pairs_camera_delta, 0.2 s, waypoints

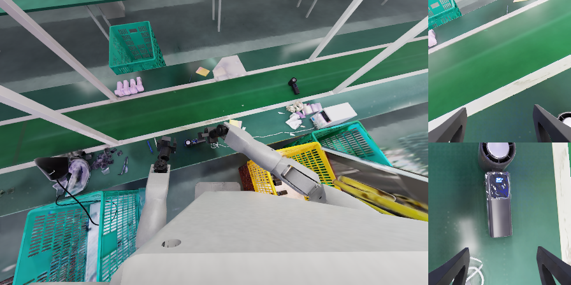R -55 -38 859, -53 17 83, -19 -98 7, 62. L -287 -26 770, -3 -75 66, 96 17 24, 61. Base. Camera 919, 1 -33 -94

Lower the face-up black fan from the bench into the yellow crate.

R: position x=-11 y=-8 z=-2 rotation rx=+0.5 ry=+0.9 rz=-3.3 grip=+1 | L: position x=+0 y=+0 z=-1 rotation rx=+0.3 ry=-0.3 rz=+0.0 grip=+1 | base forward=+0 left=+0 turn_left=+0.0
